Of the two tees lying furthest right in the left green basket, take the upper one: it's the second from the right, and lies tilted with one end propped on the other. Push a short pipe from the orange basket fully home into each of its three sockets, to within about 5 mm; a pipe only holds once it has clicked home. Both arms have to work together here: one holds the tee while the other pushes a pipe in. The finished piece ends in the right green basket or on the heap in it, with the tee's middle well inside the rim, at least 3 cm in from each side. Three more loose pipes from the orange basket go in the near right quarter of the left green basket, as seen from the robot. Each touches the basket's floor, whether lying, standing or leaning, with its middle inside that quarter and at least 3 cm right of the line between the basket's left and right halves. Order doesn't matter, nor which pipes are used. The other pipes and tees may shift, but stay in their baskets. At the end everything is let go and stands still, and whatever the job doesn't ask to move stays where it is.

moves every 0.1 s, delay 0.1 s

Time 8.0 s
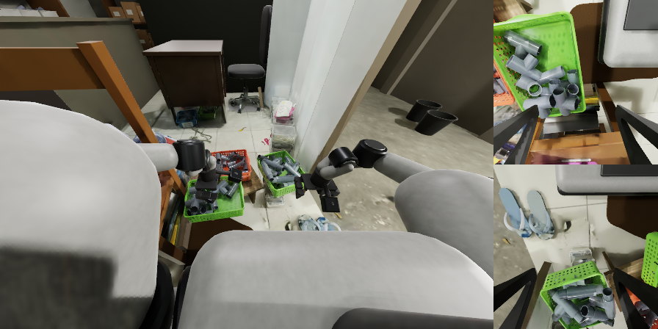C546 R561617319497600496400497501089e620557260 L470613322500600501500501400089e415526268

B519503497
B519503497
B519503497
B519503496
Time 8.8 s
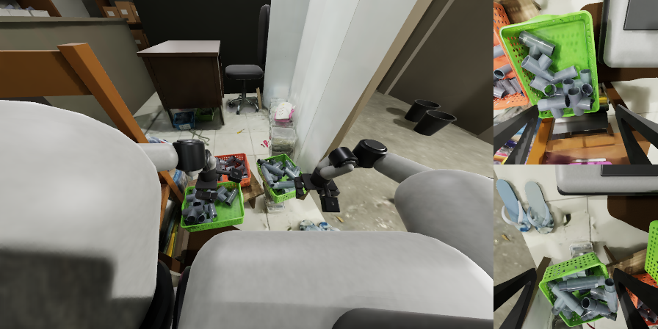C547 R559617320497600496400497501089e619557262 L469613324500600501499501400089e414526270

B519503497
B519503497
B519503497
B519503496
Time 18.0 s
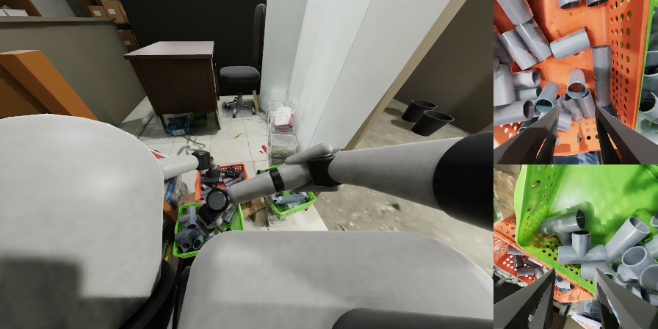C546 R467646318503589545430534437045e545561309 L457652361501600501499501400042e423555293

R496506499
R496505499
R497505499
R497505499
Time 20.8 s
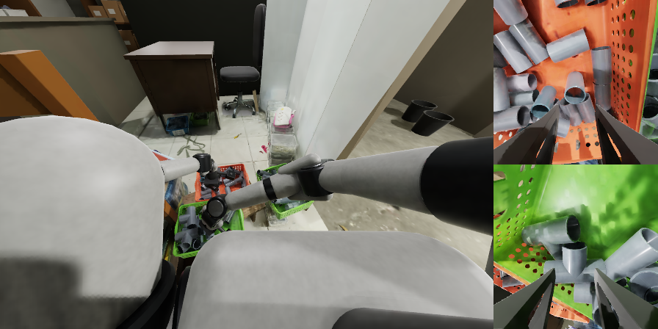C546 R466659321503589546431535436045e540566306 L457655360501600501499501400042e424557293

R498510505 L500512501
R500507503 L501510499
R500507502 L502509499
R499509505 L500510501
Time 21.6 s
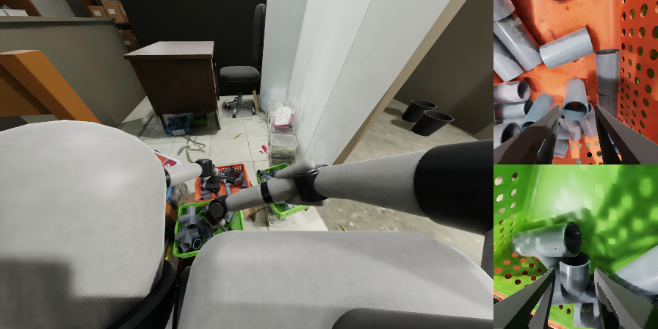C546 R466667325503589546431535436045e537569304 L457663360501600501499501400042e427562293

R499507504 L500509501
R500506503 L501508501
R500504502 L501505502
R500503501 L501503502
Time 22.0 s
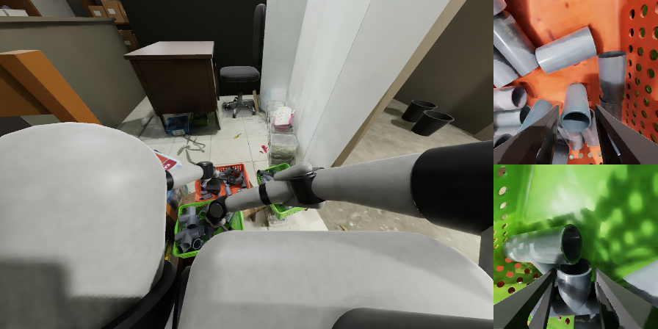C546 R466670327502589546431535436045e535570303 L457667360501600501499501400042e428564294

R500502501500500499460 L501501501500500499460
R499500500499500499460 L500501500500500499460
R500500499499500500462 L499500500500500500472
R500500499500501500462 L499500500500500500472
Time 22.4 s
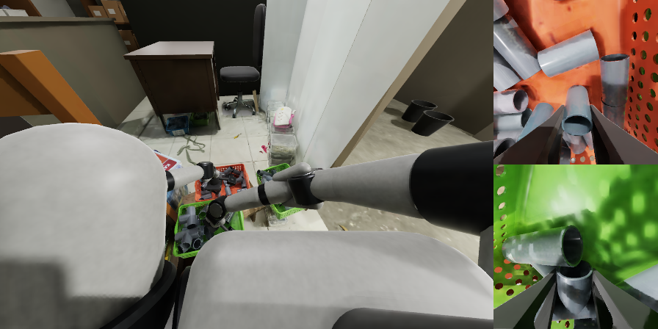C546 R466670327503589546432536436038e535571303 L458667361501600501499501400029e428565294

R500500499500501500462 L499500500500500500472
R500496499 L498494500
R501492497 L498488499
R500489497 L498484499
R500489500 L498482500
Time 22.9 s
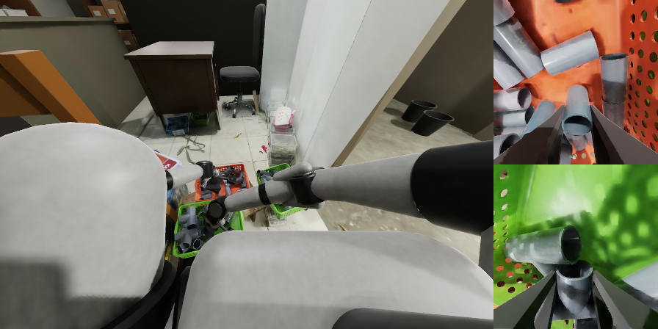C546 R466669326503589545432535436038e535570303 L458665362502600502498502400029e428564294

R500488500 L498484498
R500487500 L498485496
R500489500 L498487496
R502488500 L499487496
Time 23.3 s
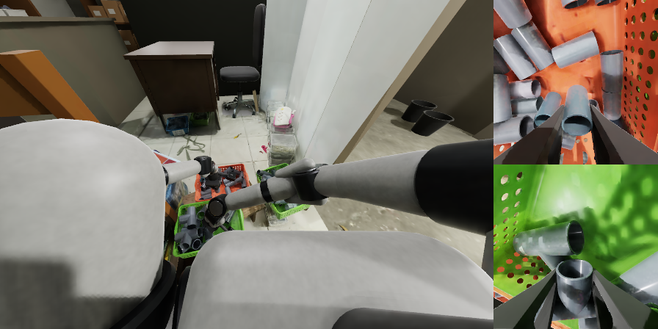C546 R466665325503589546432535436038e537568305 L458659363502600503498503400029e425560293

R504486500 L500486496
R505485501 L500485496
R507485504 L500484496
R509485505e513495504 L499485495
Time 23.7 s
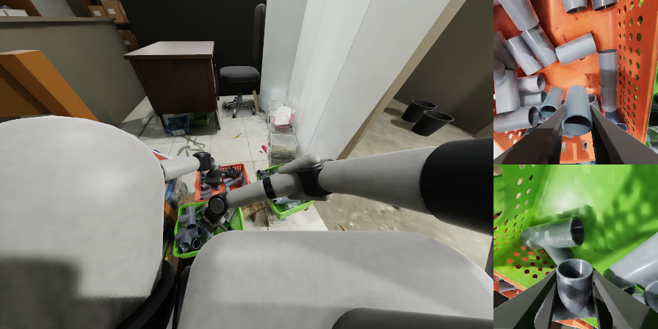C546 R467660324502589545432534435038e540566306 L458653362502600503498503400029e424556293

R509485505e514495504 L499484496
R509489504 L499487496
R510489505 L500491496
R510487506 L501493495498499499490
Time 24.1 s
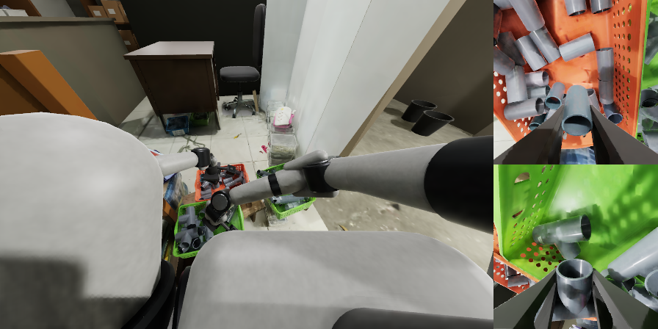C546 R469656324502589545432534435038e544564307 L459648363502600504498504400029e422553292

R511485507 L502493495497499498490
R511485507 L500492496
R512486507 L501492496498500498490
R511486506 L502491497
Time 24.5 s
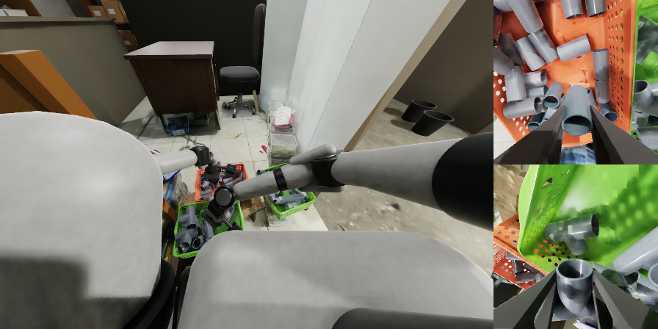C546 R472651324502589545432534435038e547561309 L459646362503600502499502400029e422552292

R509489506 L501493497
R508491506498502504490 L504489498498500497490
R508491506495504509490 L506486497498500496490
R509492508494505509490 L504485498498500496490
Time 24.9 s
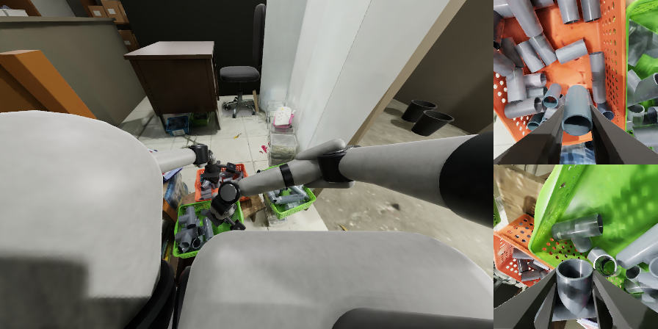C546 R474647324499591542430529435038e552558309 L460643361506600501499501400029e421550291

R509492509495505509490 L505485498498500496490
R507491508494504511490 L506485497498500496490
R507492508495504510490 L506486497498500496490
R509492510495505509490 L506485498498501496490
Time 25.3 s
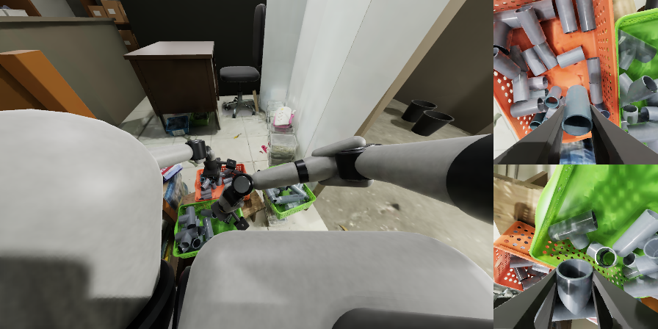C546 R476645326487594533423512437038e561556309 L462639360511599499499499400029e420548291

R507491509494505511490 L507485497498501496490
R507492509495504510490 L507485498498500496490
R509493510495504510490 L507485498498500496490
R507492509494505511490e522502493 L506484497498500495490
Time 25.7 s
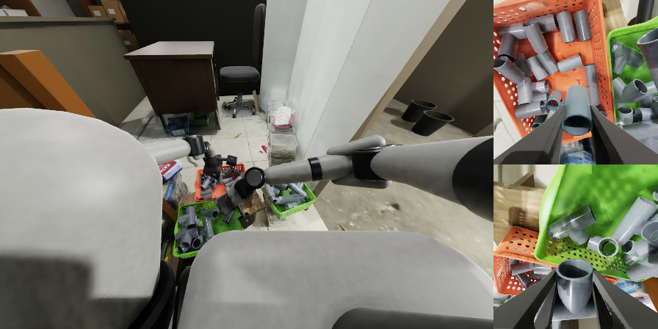C546 R479642327475593525420495441038e570555307 L465634360516599498498498400029e419546290

R507492510494505510490e519503493 L506485497498501496490
R508495506494504509490 L505486497498501496490
R508495504493504510490 L508485496498501495490
R507493506494504510490 L507485497498500496490
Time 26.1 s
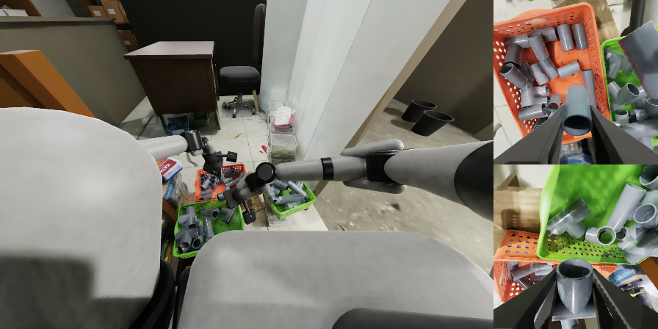C546 R481639330463591519419478446038e577556304 L467629360522597496497497400029e418544289

R508493508494504510490 L506485497498500496490
R507493506492505511490 L507484497498501496490
R506494506493505510490 L507486497498501496490
R508494507494505510490 L507486497498501496490
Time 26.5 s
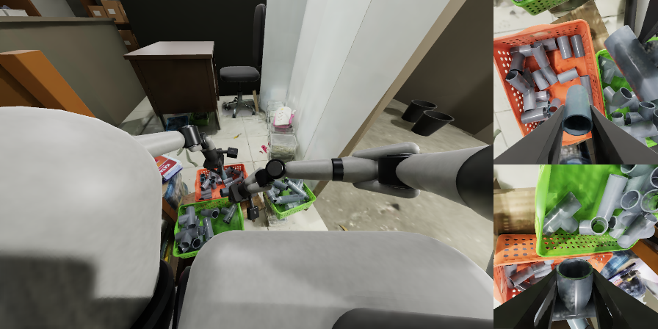C546 R483637332450585513421460453038e582556302 L470624359527596495497496400029e417542288

R508494507493505511490 L508485496497501496490
R509495508493505509490 L507485497498500496490
R509495508493504509490 L508485498498500496490
R508494507492504511490 L508485497498501496490
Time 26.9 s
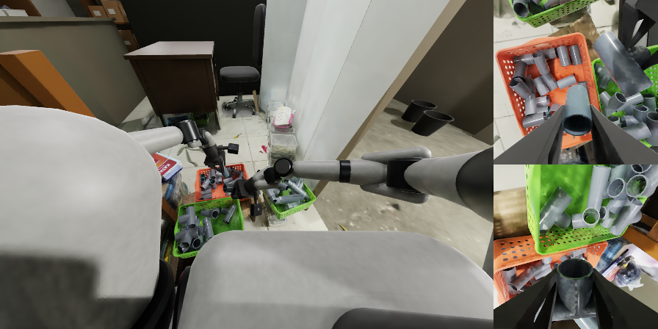C546 R485634334438578508426445462038e586557299 L472620359532594493496494400029e416541288

R508495508493505510490 L508486496498501496490
R508495506494505509490 L509486496498501496490
R507493505493504511490 L509486496498501495490
R508494507493504510490 L508486497498501496490
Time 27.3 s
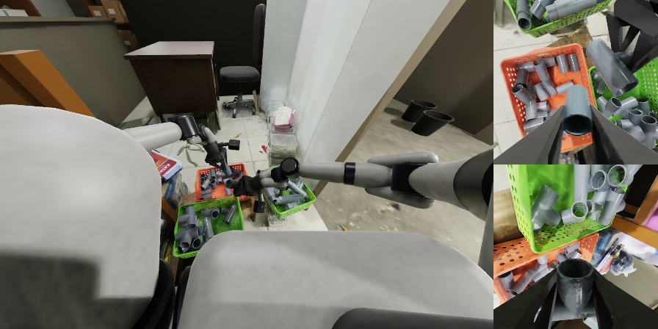C546 R487631336427568504434431472038e588559297 L475615358537593491495493400029e416540288

R509496508493505509490 L508486496498501496490
R508494507492504510490 L509486496498501496490
R508494507493504509490 L509486496498501496490
R508494508494505510490e506512492 L509486496498501496490
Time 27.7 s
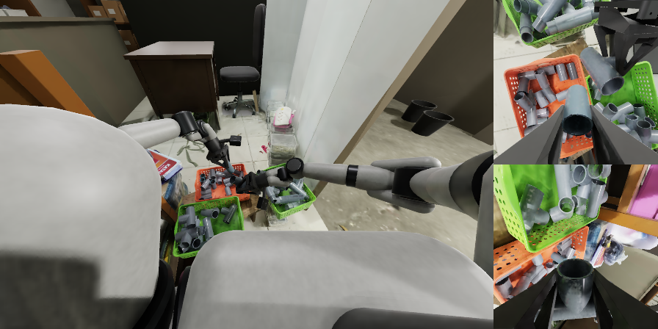C546 R490629338418557501444419482038e590561296 L478611358542590490494491401029e416539287

R507493506493505511490e505516491 L510486496498501495490
R508496504493504510490 L509487496498501496490
R508497503492503510490 L509487496498501496490
R508494508492504511490 L510486495498501496490
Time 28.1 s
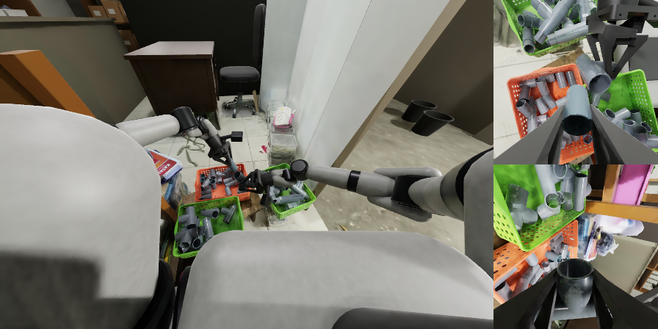C546 R492627340410544501456411493038e591566293 L482607357547588488493490401029e416538287

R506492508494504510490e502517491 L509486496498501496490
R503492506494504509490e502521489 L508487496498501496490
R503496501494503508490 L508488496498501497490
R505499500494502507490 L508489496498501497490
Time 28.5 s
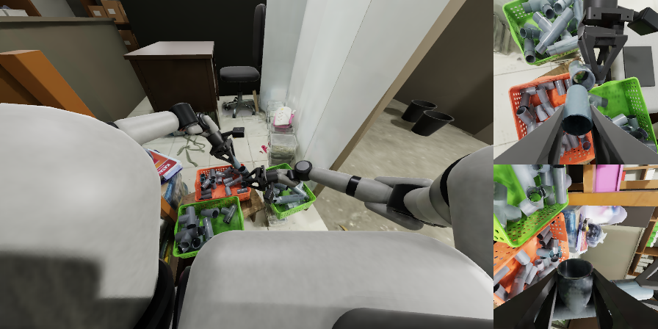C546 R495623344405531503469405503038e591572290 L485603357551585487493489401029e416538287

R505496504495503507490 L508489496498501497490
R503495506498503504490e499517490 L508490496498501497490
R500496503e499519489 L508492496498501497490
R498503497 L507493496499501497490
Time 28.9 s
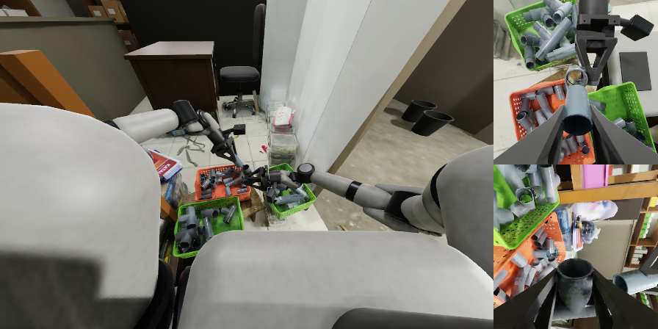C546 R497622345403523505477403509038e591576288 L487600356554583486492489401029e416537288

R498504495 L508493496498501497490
R498500499 L506494496498501497490
R498499501e497512494 L505498497
R499499501e496515492 L505501496
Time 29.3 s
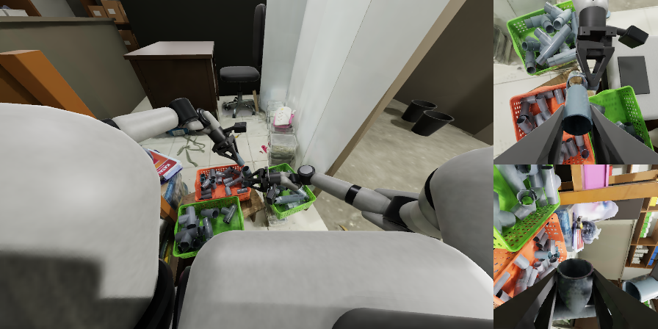C546 R497623344403524505477403509038e591578286 L489598356556582486492488401029e416537288

L505503495
R499503496 L505503496
R501500502 L505504496
R502499503e496512493 L505504496
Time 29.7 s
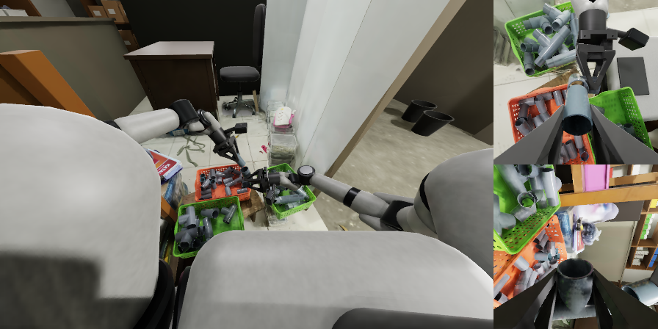C546 R496623344403524504477403509038e591581284 L490599356557581485491488401029e416538288

Re496514492 L504504497
R499502497 L504505497
R499501497 L505505497
R501498502 L504506497
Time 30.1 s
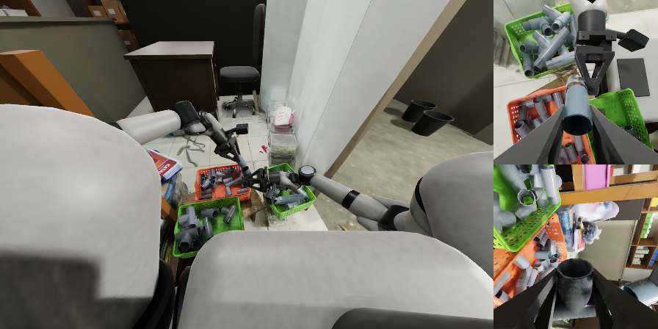C546 R497623344403524505476403509038e590584282 L491600355557581485491488401029e416539288

R501498502 L503505497
Re496508496 L502504497
Re497507496 L501503497
R499501499 L501502498
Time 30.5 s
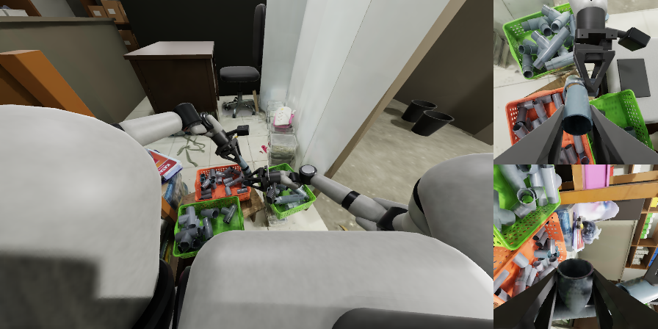C546 R497622345403524505476403509038e590585282 L491601355557581485491488401029e416540288

L501502498
L502501498
hold
hold
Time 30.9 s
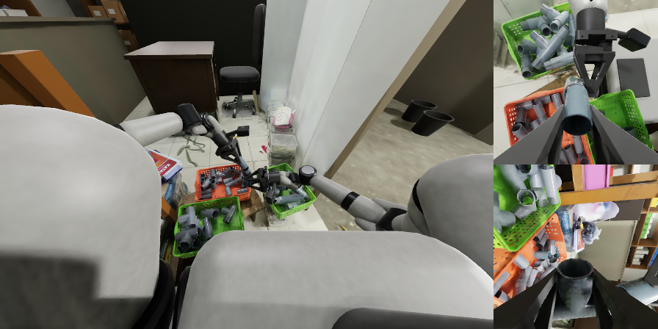C546 R497623344403524505477403509038e589586281 L492601355557581484491487401029e416540288

hold
hold
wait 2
L502501500503499504490
L505502501505498508490
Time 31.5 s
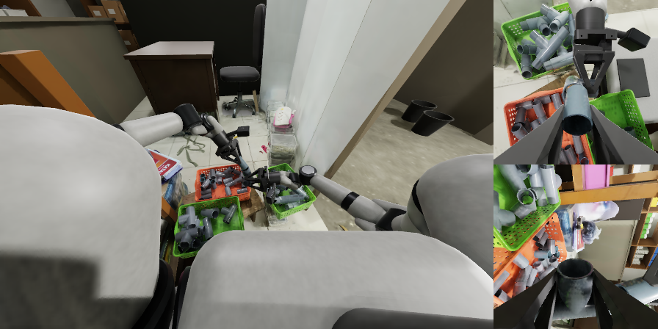C546 R497623344403524505476403509038e589586281 L492602355556581485491488401029e417540289

L505502500503499505490
L504502501
L498505501
L496505500
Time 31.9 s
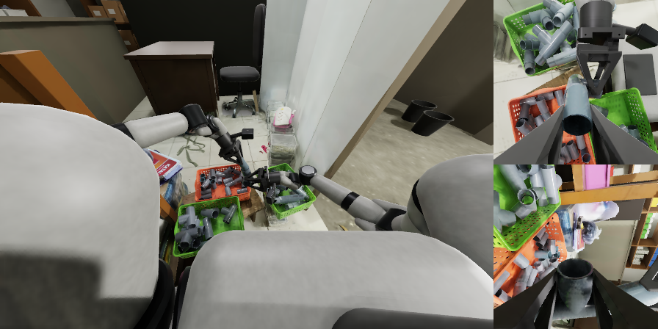C546 R497623344403524505476403509038e589586281 L493603355552585489493491401029e417539289

L496504500500500502490
L495504500500500504490
L500503499501500510490
L505500499502500516490
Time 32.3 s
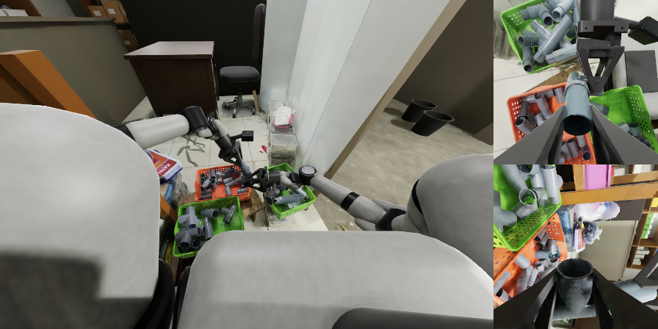C546 R497623344403525504476403509038e589586281 L492605355548587489493492401029e418539290

L507500500503501516490
L509500500503501514490
L509505499501501508490
L508509499
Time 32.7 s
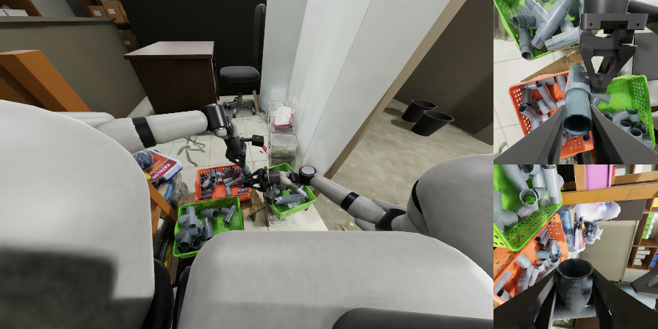C546 R497623344403525505475403509038e589586281 L495607354529595493494495400029e423537295

L506513498
L506515496
R498499498 L506513496
R496496498 L505513495
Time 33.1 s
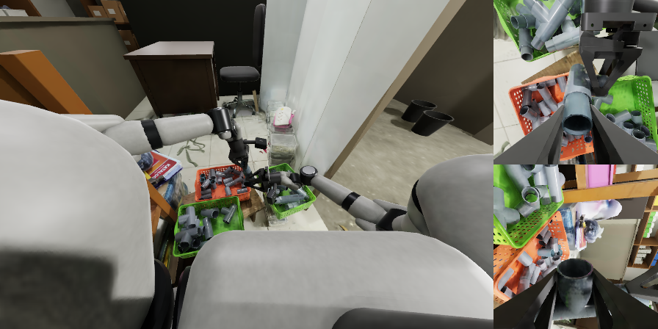C546 R498624345404526506475404510038e590586281 L497610355528596494494495400029e425539297

R495494498 L505513495
R495493498 L504512495
R494492498500498503490 L504511495
R494491498500498503490 L501504495
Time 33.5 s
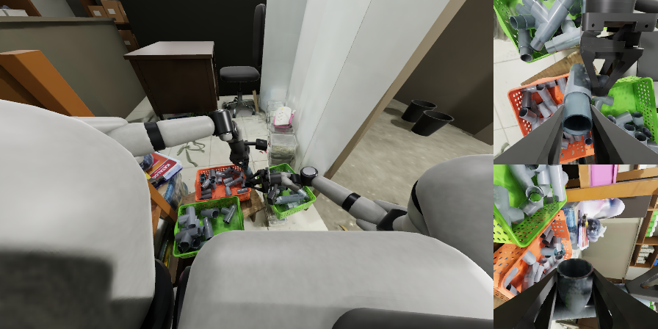C546 R499626345404527506473404510038e590586281 L497611355528596494494495400029e425540297

R493490498501498503490 L499498496
R493489499501498503490 L499497496
R495491498501498503490 L499500497
R497493498 L501502497
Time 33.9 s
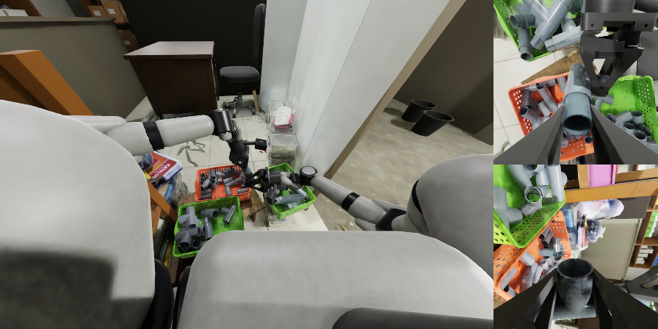C546 R498625345404527506474404510038e589586281 L497611355527596494494496400029e425539297

R497494498 L501503497
R497494498 L502502496
R497494498 L502502496
R497494498 L501503497
R497494498 L501503497
R497494498 L501502497
R497493498 L502502496
R497494498 L502502496
R497494498 L501503497
R497494498 L501503497
R497494498 L501503499497500495490
R497494498 L501504501496500492490
R497494498 L503509498496501494490
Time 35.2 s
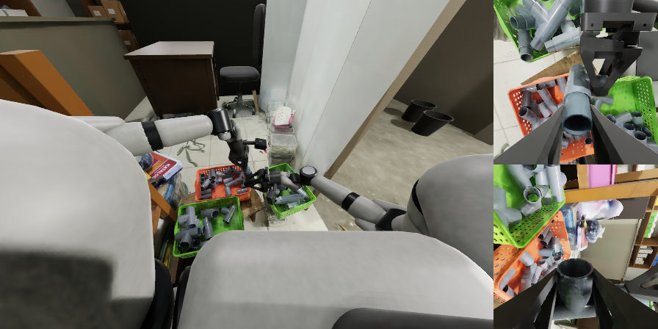C546 R498624345404526505475404509038e589586281 L497611355530595493493495400029e425540296

R498497497 L503510497498500497490
R498497497 L504510498
R498497497 L505512498
R497496497 L505511498
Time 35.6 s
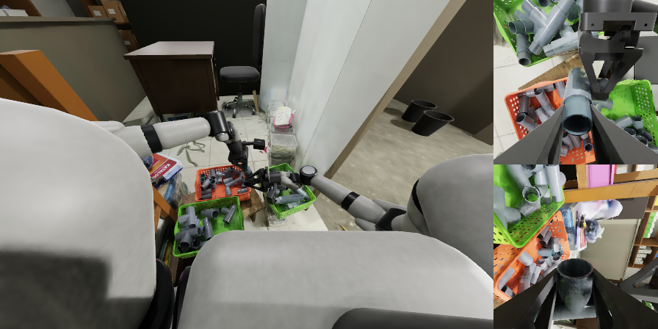C546 R498625345404526505474404509038e589586281 L497612355534594491493493401029e424542296

R496494497 L504510498
R495493497 L504509498
R495492497 L504508498
R495492497 L503508497
R495492497 L501503498
R495492497 L500498499
R495492497 L500499498
R495492497
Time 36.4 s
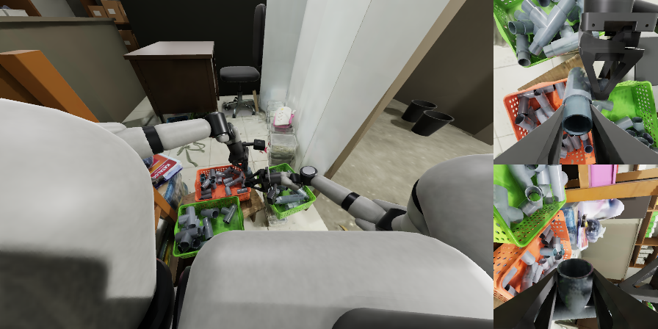C546 R498625345404527506474404510038e589586281 L498613355534594491493493400029e424542296

R496493497
R496493497
R496493497
R496493497
R496493497
R496493497
R496493497
R496493497
R496493497
R496493497
R496493497
R496493497 L501500499499500499516
R496493497 L501500499499500499516
R496493497 L501501499499500499515
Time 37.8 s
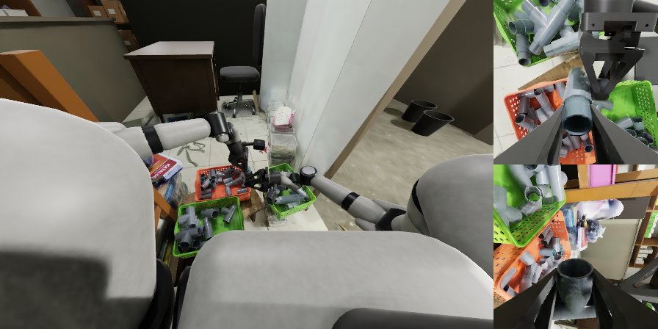C546 R498624345404526505475404509038e589586281 L497612355534594491493493400035e424542296

L502502497
L502501497
L502502497
L502502497
L493485500499501500500
L484469503499502500500
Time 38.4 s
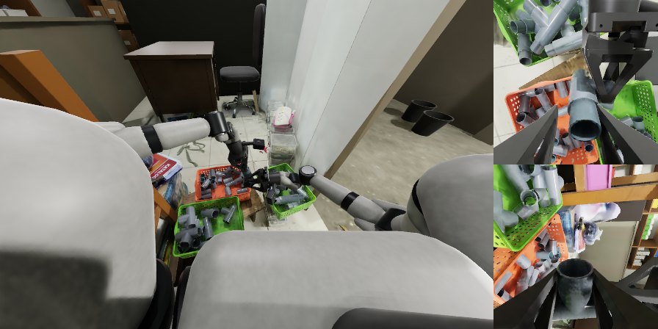C546 R497623344403524504476403509038e589586281 L497612356534594491493493400044e424541296

R502502501 L479478506501508503500
R507512501499501496490 L477494511504514506500
R507513499499501496490 L476508512505516508500
R505510498499501497490 L474513512504515509500
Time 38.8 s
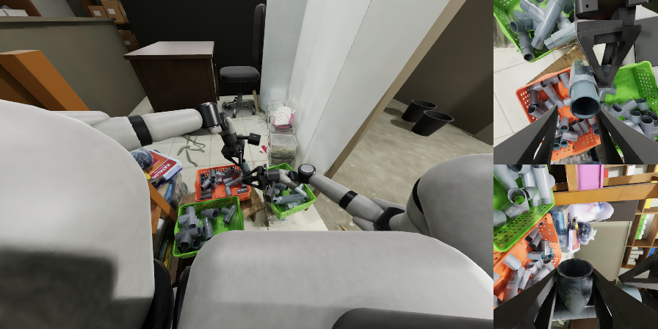C546 R495620345402521504479403508038e588586282 L490607358528596491478497402045e423537294

R503508498 L477512509503516508500
R501505499 L478512509503517508500
R501502501 L479514509503517508500
L479516508503516508500
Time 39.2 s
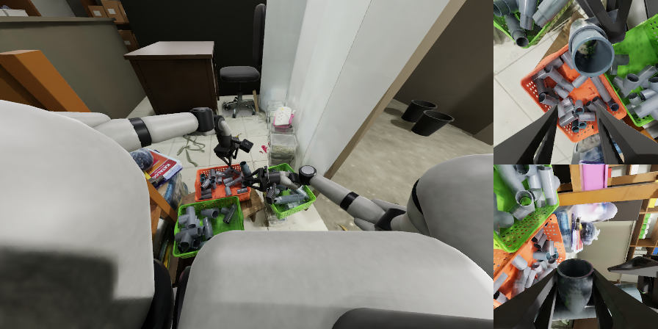C546 R496622344403523504478403509038e589586281 L481612364514599493456500410045e423537295

L480518507503516508500
L480519506503516508500
L480520507503516508500
L481520508503516508500
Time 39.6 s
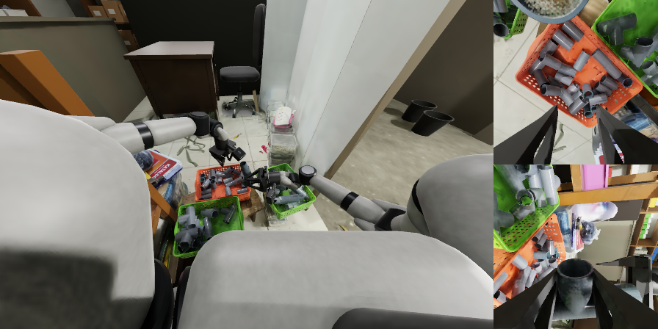C546 R496622344403523504477403509038e589586281 L473619368501600498436499423045e425539296

L483521508504516507500
L485521507504517507500
L484522507503517507500
L484522507503516507500
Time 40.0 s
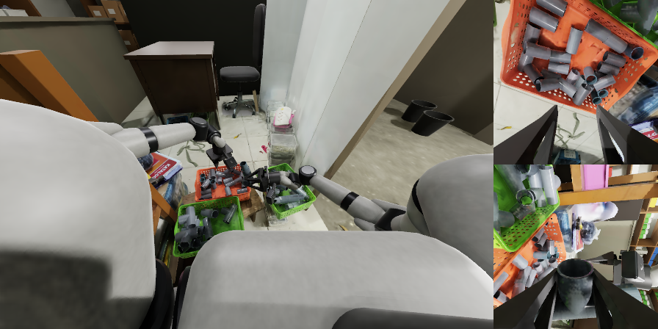C546 R496622344403523504477403509038e589586281 L465627372490599506419496441045e426542298

L485521507504516507500
L485521507504516507500
L485522507504516507500
L485520506503515507500
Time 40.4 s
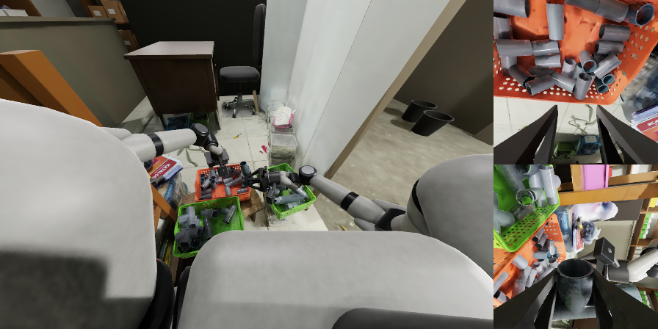C546 R496622344403523504477403509038e589586281 L459635376482597516408490462045e429545300

L491514502501509504500
L495512502501504502500
L496512503501503501500
L495513501500503501500
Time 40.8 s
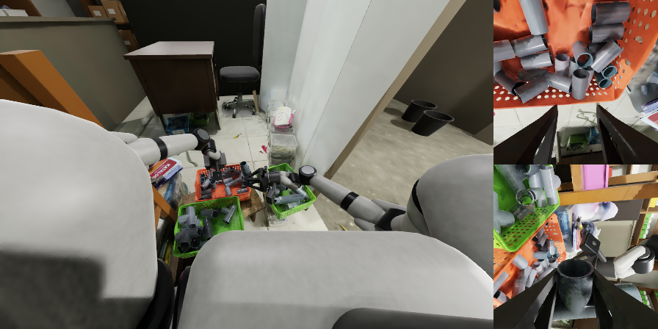C546 R496622344403523504477403509038e589586281 L455641378479595522405485473045e430548301

L496510501
L497507502500501501500
L497506501
L498505501500501500500
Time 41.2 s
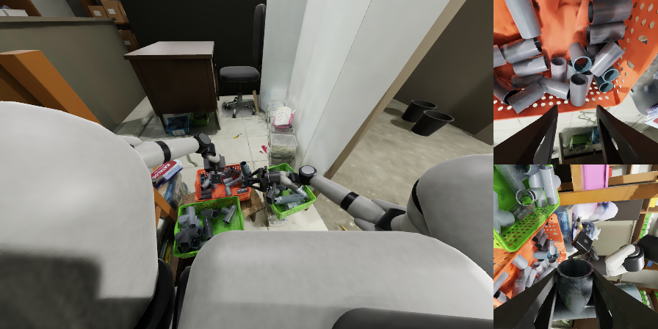C546 R496622344403523504477403509038e589586281 L454645378478595523404484476045e432550301

L497505502500501500500
L497504502500501501500
L497504502
L499502502
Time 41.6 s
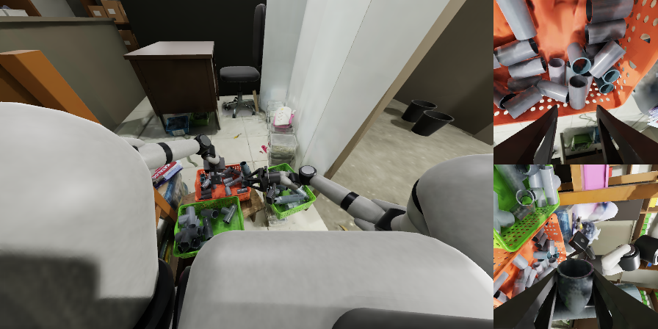C546 R496622344403523504477403509038e589586281 L453647379478595523404483478045e433551302

hold
hold
L498499501
L498499500
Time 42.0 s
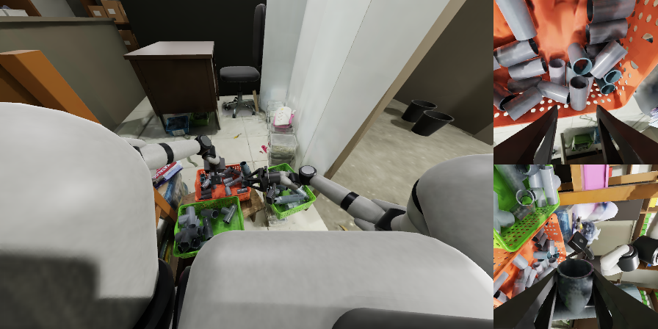C546 R496622344403523504477403509038e589586281 L453647379478595523404483478045e433552302

hold
hold
R500500500479505500490
R500500500458510501490
R502500500452511501490
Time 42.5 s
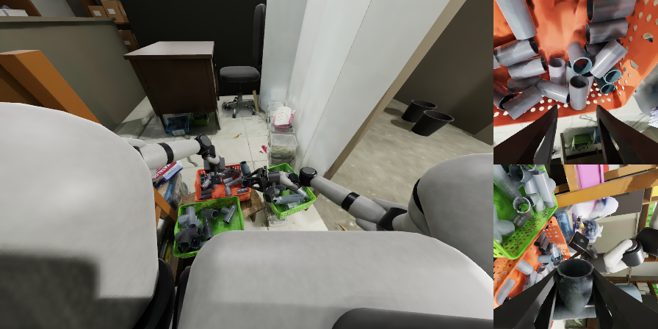C546 R496622344403523504479407531038e590584282 L453647379478595523404483478045e433552302

R504498504453512500490
R504497504453512500490
R503497502453512501490e513487495
R501495501452512502490e511490494
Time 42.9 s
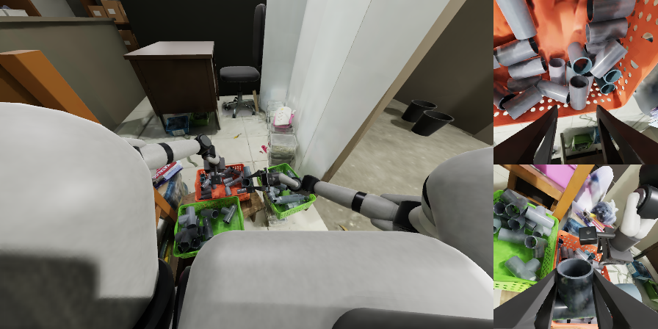C546 R496624344403524504492452587038e595577283 L453647379478595523404483478045e433552302

R500497499452512502490
R499499497452511501490
R500496500453512502490
R499493502474507502490
